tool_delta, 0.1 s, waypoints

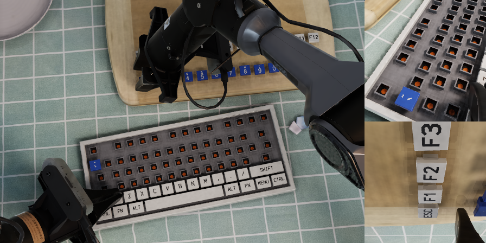R -80 830 361, -49 87 -7, 11 -3 -99, 29. L -124 841 176, 67 57 47, 57 1 -82, 0. Camera 872, -2 94 33, 100 3 0

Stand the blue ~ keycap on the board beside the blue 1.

R486509497500500499515 L491501500499495500500
